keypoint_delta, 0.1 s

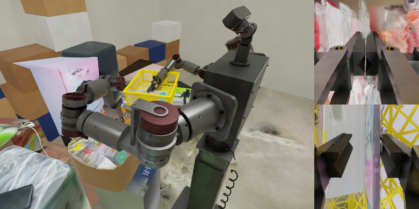R -56 657 1118, -58 49 -65, 13 84 53, 32. L -219 717 798, 8 98 20, 94 0 -35, 1. Camera 704, 0 56 83, 100 0 0

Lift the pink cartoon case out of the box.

R499500499499488492503514509 L501500500497501501505501498
